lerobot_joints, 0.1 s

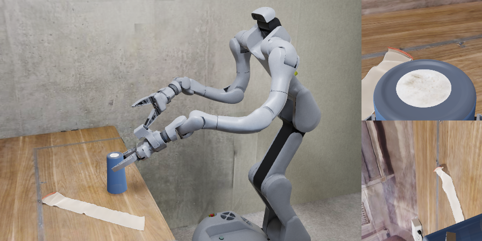R joints -59 -5 7 -119 120 -25 -48, 613 -101 254, 81 49 -32, -38 1 -93, 118. L joints 29 23 24 -86 -33 37 7, 772 145 135, 83 -22 -51, -25 -97 0, 79. Base. Camera 988 1728 912, -29 -89 -34, -95 31 0
{"right_j1.pos": -59.5, "right_j2.pos": -5.0, "right_j3.pos": 7.5, "right_j4.pos": -118.8, "right_j5.pos": 119.9, "right_j6.pos": -24.9, "right_j7.pos": -47.5, "right_grip.pos": 98, "left_j1.pos": 28.5, "left_j2.pos": 23.2, "left_j3.pos": 23.8, "left_j4.pos": -86.0, "left_j5.pos": -32.6, "left_j6.pos": 37.4, "left_j7.pos": 6.9, "left_grip.pos": 66, "forward.pos": 0.0, "left.pos": 0.0, "turn_left.pos": 0.0}

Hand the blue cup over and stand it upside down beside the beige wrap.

{"right_j1.pos": -59.5, "right_j2.pos": -5.0, "right_j3.pos": 7.5, "right_j4.pos": -118.8, "right_j5.pos": 119.9, "right_j6.pos": -24.9, "right_j7.pos": -47.5, "right_grip.pos": 100, "left_j1.pos": 28.5, "left_j2.pos": 23.1, "left_j3.pos": 24.0, "left_j4.pos": -85.3, "left_j5.pos": -32.5, "left_j6.pos": 36.8, "left_j7.pos": 6.7, "left_grip.pos": 61, "forward.pos": -0.1, "left.pos": 0.0, "turn_left.pos": 0.0}
